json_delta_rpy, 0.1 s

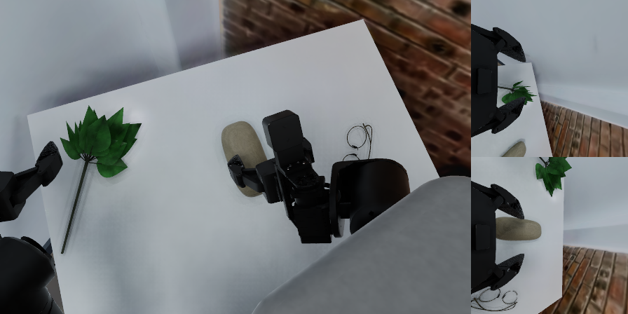R 380 -51 92, 66 3 -75, 4 -100 -1, 92. L 482 340 192, 78 -21 -60, -27 -96 -1, 92. Camera 160 70 840, 28 -9 -96, -31 -95 0

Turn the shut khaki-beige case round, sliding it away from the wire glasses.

{"right": {"position": {"x": -0.8, "y": 3.5, "z": -0.9}}}
